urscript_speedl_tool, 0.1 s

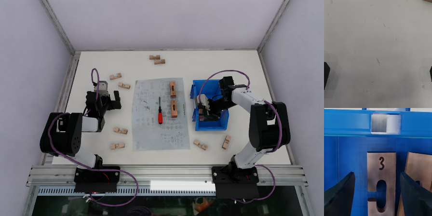R 196 904 446, -66 75 -1, -5 -3 100, 40. L -281 901 554, 7 38 92, 100 -4 -6, 87. Camera 948, -1 88 48, 100 2 0

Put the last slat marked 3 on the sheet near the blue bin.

speedl(in_tool([-0.002, 0.001, 0.004, 0.00, 0.00, 0.00]), a=5) # right
rq_move(139) # right
speedl(in_tool([0.000, 0.000, 0.000, 0.00, 0.00, 0.00]), a=5) # left
rq_move(1) # left
